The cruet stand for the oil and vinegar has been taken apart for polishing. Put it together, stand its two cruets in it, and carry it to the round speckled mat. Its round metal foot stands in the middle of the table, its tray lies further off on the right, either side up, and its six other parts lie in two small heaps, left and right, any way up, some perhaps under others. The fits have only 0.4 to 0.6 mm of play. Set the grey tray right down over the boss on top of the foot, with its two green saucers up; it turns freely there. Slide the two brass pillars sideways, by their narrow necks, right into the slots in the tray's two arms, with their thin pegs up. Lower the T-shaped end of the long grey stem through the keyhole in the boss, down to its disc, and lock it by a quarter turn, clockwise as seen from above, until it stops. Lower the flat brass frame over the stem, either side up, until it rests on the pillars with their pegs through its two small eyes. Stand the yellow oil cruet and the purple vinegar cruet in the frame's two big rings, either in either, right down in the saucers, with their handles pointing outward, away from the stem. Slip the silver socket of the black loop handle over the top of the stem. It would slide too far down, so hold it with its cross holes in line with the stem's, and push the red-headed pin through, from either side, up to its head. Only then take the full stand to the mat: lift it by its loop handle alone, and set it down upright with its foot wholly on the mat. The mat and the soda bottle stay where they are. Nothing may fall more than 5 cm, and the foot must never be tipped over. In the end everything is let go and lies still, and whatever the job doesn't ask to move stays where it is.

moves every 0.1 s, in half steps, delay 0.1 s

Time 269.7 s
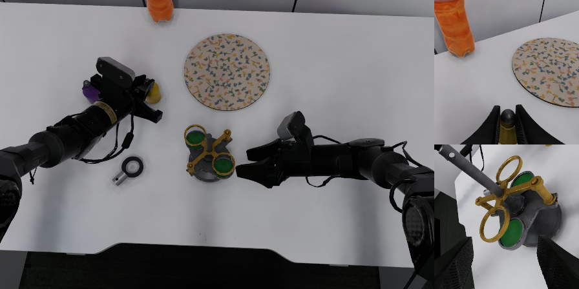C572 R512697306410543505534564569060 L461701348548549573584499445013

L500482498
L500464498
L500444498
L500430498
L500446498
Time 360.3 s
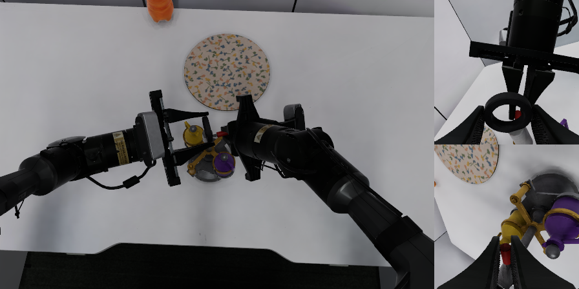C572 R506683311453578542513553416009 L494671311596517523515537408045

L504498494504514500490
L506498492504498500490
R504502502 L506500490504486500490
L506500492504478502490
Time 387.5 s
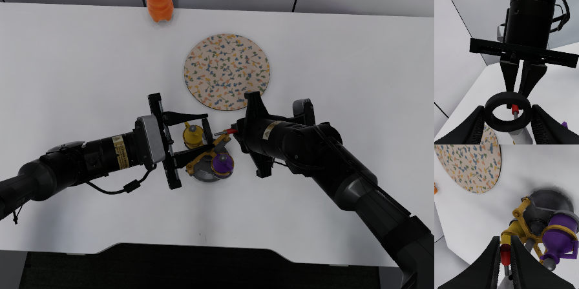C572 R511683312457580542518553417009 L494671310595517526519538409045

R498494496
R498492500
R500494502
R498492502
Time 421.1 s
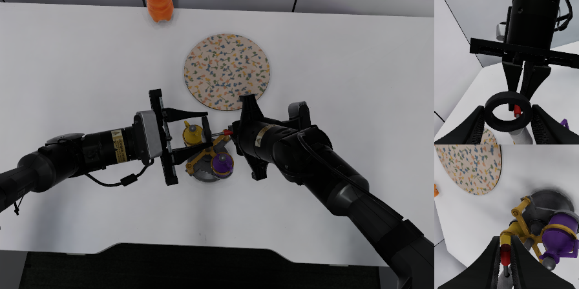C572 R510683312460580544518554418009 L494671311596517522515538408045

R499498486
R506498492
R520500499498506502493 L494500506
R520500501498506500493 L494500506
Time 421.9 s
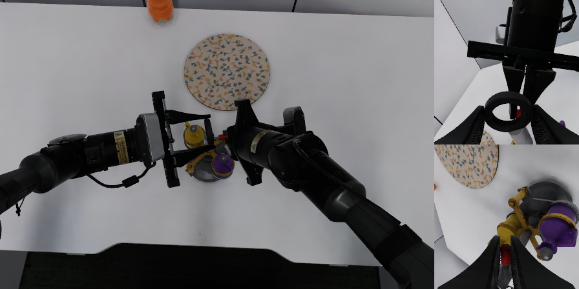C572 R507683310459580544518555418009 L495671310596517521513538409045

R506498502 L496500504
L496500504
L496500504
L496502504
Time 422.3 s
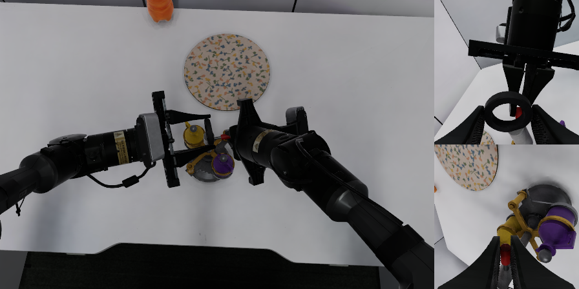C572 R508683310459580544518554418009 L495671310596517521513538409045

L496500504
L496500504
L496500502
L498500502
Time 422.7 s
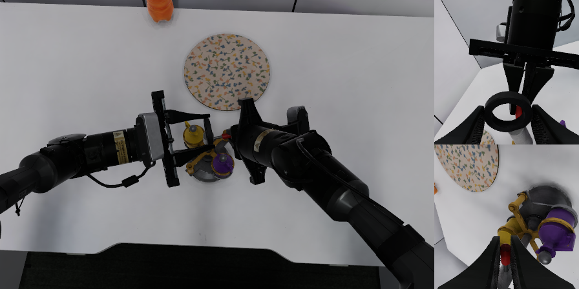C572 R509683310459580544518554418009 L495671310596517521513538409045

hold
hold
R492500498
R486500497
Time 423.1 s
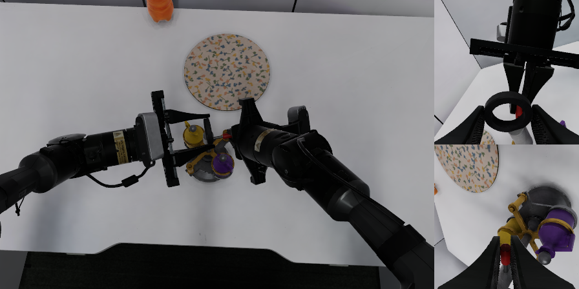C572 R509683310460580544517554418009 L495671310596517521513538409045

R480500497
R474498495
R468500493
R464500492
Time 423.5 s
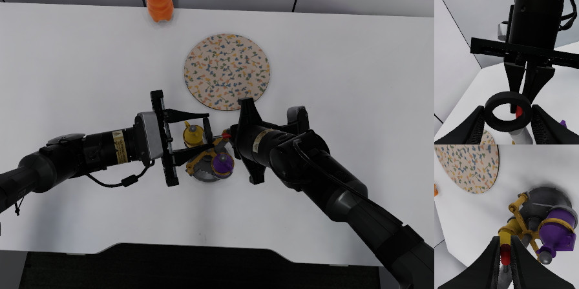C572 R509682310461580545517554418009 L494671310596517521514538408045

R466502492
R472502491
R476502493
R478502493
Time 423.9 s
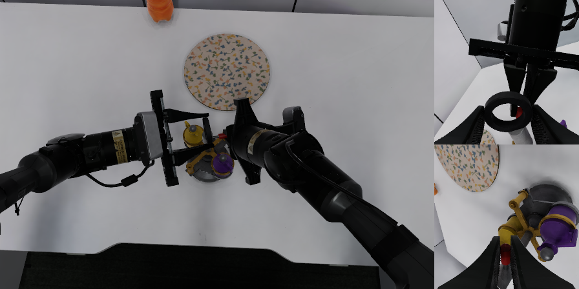C572 R507682310461581545517554418009 L494671310596517521514538408045

R478502493
R478502493
R482502493
R486502495
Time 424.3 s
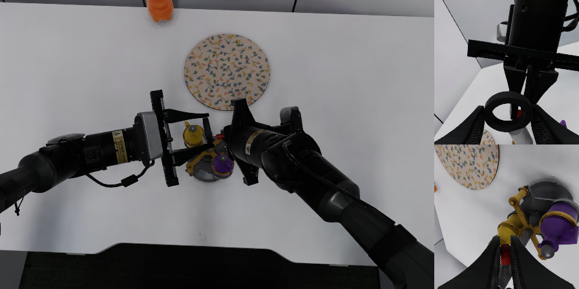C572 R506682310461580545518554418009 L494671310596517521514538408045

R492502496
R496502498
hold
hold
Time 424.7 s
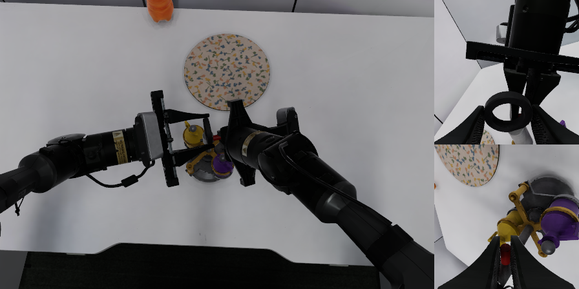C572 R504682309460580545518555418009 L494671310596517521514538408045

hold
R500502500500500502514
R500502500500500502514
R500502500500500500509
R510502508 L502500496
R512502507 L502500496
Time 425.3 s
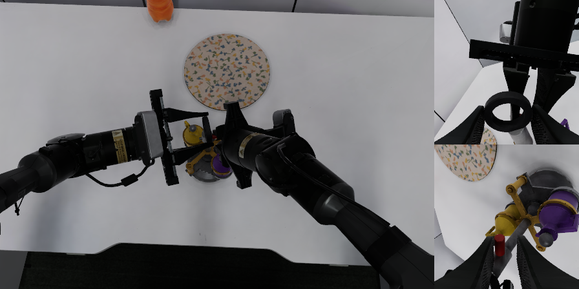C572 R503682308458580543518554418021 L494671311596517522515538409045

R510502508 L502500496
R510502508 L502500496
R508502506 L502500496
R516482491 L502500496
R525460479 L502500496
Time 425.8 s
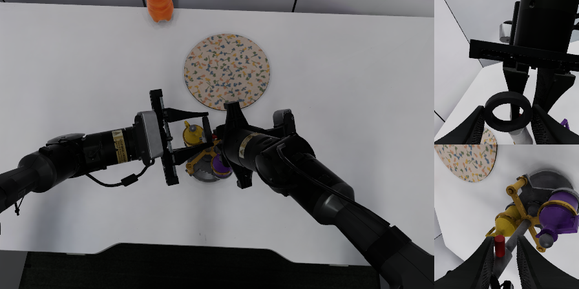C572 R503682308459580544518554418021 L494671311596517522515538409045

R540472492510500496500
R549496512518498491500
R560534535533494487539
R564554549545486484539
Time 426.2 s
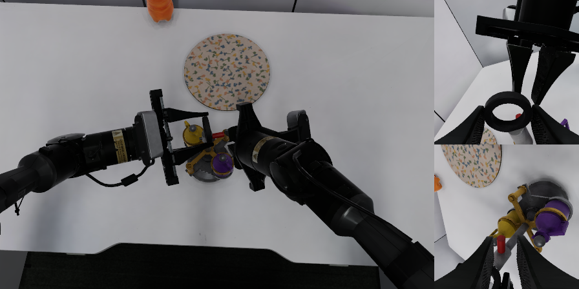C572 R509679308461579548520558421028 L494671311596517522515538409045

R554558540551476486524
R543556524552468488505
R526552495546462492500
R509548472540456500500
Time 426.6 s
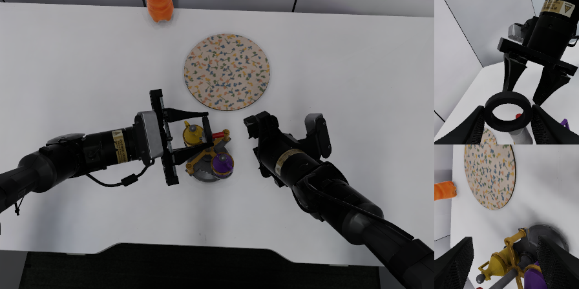C572 R520689313461567563533574442060 L494671311596517522515538409045

R491538440532452509500
R482530419529450515500
R474514405523452521500
R472504399517456525500
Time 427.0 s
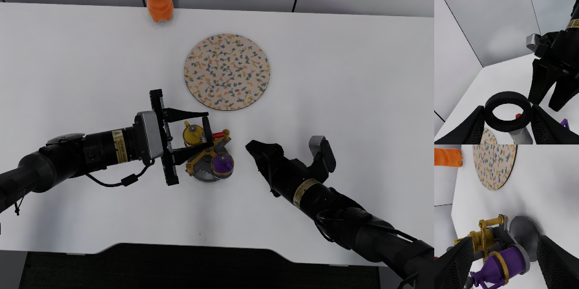C572 R520696304442554561541584464060 L494671311596517522514538409045

R474494413511466526500
R479488427509474522500
R486490457507484514500
R493494480504492506500
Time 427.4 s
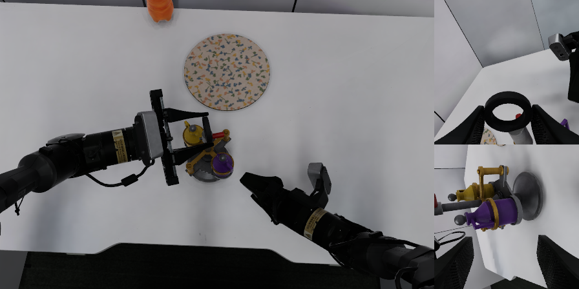C572 R516696291425542551535591476060 L494671311596517522514538409045

R498500494
hold
hold
L500500498500508500490
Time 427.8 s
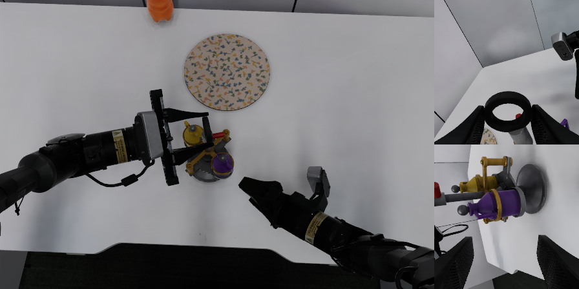C572 R515695289424541550534591478060 L494671311596517522514538409045

L500500498502516500490
L500498500500520500490
L502498500500522502490
L502496500498520502490
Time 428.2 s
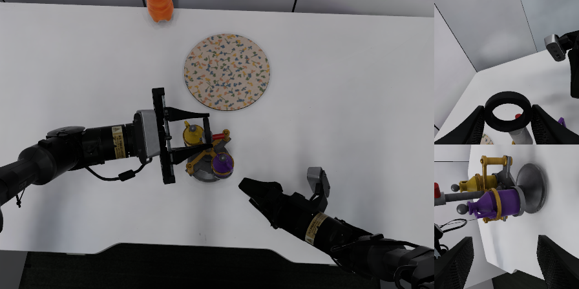C572 R515696289423540550534592479060 L494671310598516514507539408045

L502494500498518500490
L500484500498510500490
L500476502
L500462502
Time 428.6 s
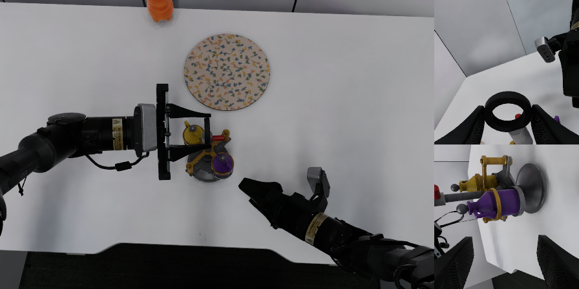C572 R515696289423540550534592479060 L494671310598517505498538408045

L500448502
L500434502
L502418502
L502420504504500492490
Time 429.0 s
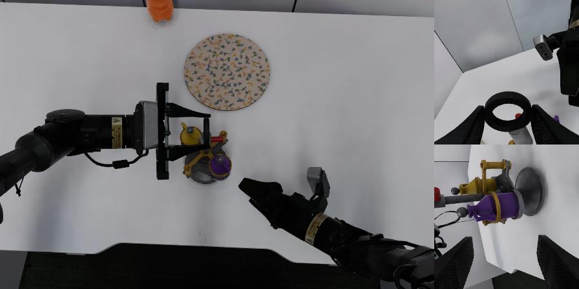C572 R515696289423540550534592479060 L494671310597522505496535407045

L504424504507500488490
L506424504509500486490
L506424504509500484490
L506424506509500484490
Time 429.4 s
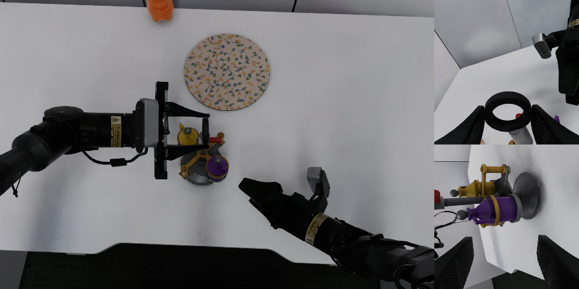C572 R515696289423540550534592479060 L493671310597525504496534406045

L506424506509500484490
L506432504509502486490
L504446502507502488490
L504464498504502490490
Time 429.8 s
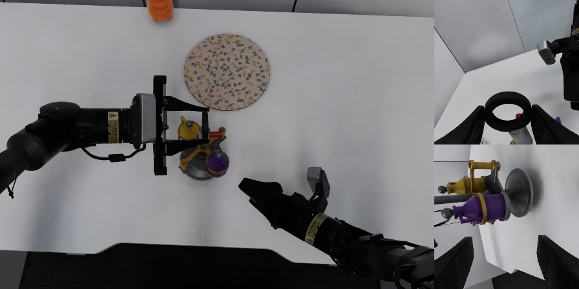C572 R515696289423540550534592479060 L493665311597522505497537407045

L504480496502502492490
L504490496
L504494494
L502494492
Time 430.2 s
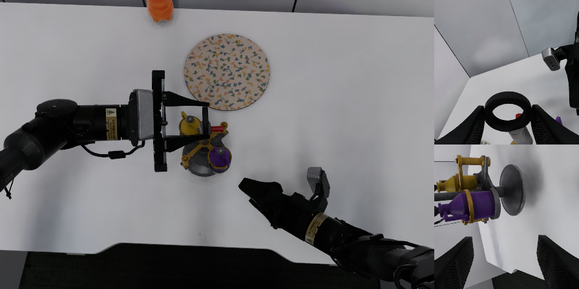C572 R515696289423540550534592479060 L494662312598520507499538407045

L502494492
L504494492
L502494492
L502496492
L502496492
